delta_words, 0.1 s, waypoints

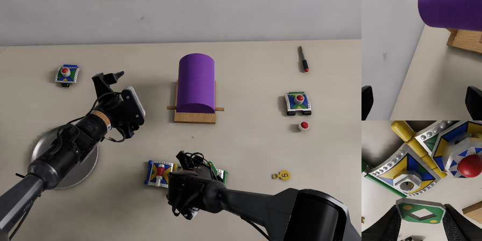R 53 797 219, 30 87 38, -69 -8 72, 45. L -148 648 380, 31 51 80, 34 73 -59, 98. Camera 872, -2 90 43, 100 3 0

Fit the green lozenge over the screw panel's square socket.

R right 6 down 1 near 5 tipnear 1 tipright 2 close 45 L right 3 away 3 tipnear 1 tipright 1 open 1
